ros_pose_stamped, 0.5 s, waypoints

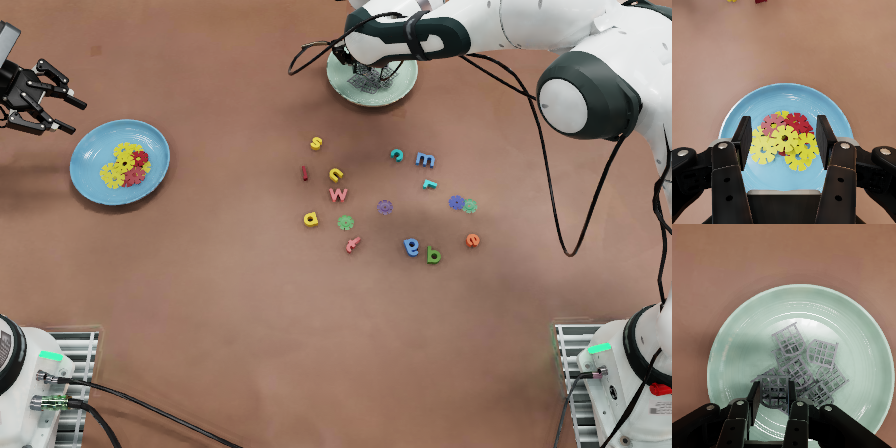R 630 -79 52, 12 3 -99, 14 -99 -1, 30. L 429 456 163, -17 -77 -62, -98 22 0, 53. Camera -214 -5 1083, 42 -1 -91, -2 -100 0
right_pose: {position: {x: 0.6302, y: -0.0793, z: 0.0523}, orientation: {x: -0.996, y: -0.068, z: -0.061, w: 0.010}}
right_gripper: {position: 0.0299}
left_pose: {position: {x: 0.4288, y: 0.4559, z: 0.1629}, orientation: {x: 0.562, y: -0.701, z: 0.274, w: 0.343}}
left_gripper: {position: 0.0527}

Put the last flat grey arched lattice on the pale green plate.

right_pose: {position: {x: 0.6475, y: -0.0723, z: 0.0399}, orientation: {x: -0.996, y: -0.075, z: -0.042, w: 0.023}}
right_gripper: {position: 0.0003}
left_pose: {position: {x: 0.4287, y: 0.4558, z: 0.1629}, orientation: {x: 0.561, y: -0.698, z: 0.278, w: 0.347}}
left_gripper: {position: 0.0531}
